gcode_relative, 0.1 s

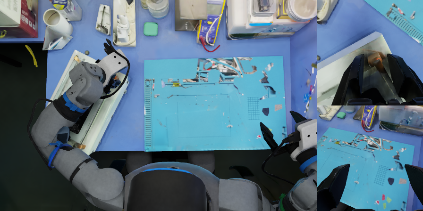R 162 -275 195, 76 33 -57, 35 -93 -7, 82. L 289 165 115, 15 -23 -96, -81 -58 1, 34. Camera 146 8 847, 8 4 -100, 0 -100 -4

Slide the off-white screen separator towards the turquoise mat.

T2 G91 G1 X0.1 Y0.4 Z-1.4 A0.1 B0.1 C0.1 S25.8
